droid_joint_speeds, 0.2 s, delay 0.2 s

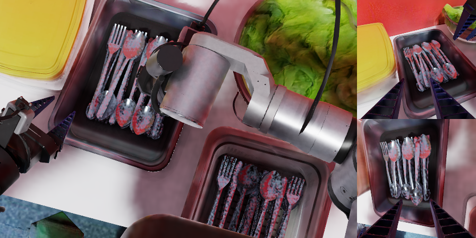R joints -86 -24 71 -85 -71 70 -3, 382 96 158, 19 25 -95, -9 -96 -27, 54. L joints 40 58 -3 -133 10 8 59, 306 272 164, 83 -34 -45, -38 -93 0, 48. Camera 139 2 1130, 20 5 -98, 25 -97 0

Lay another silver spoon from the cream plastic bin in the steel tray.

done
